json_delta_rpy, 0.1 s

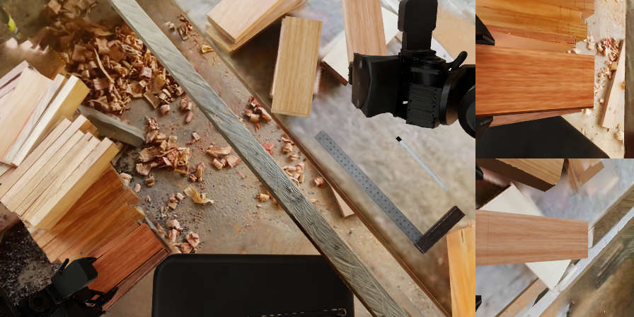R 511 -291 336, 57 -4 -82, -7 -100 0, 104. L 189 323 84, 26 -43 -87, -85 -52 0, 74. Camera 191 18 1119, 22 -3 -98, -12 -99 0

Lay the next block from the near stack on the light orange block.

{"right": {"position": {"x": 0.0, "y": -0.1, "z": -1.1}}, "left": {"grip": 0.32}}
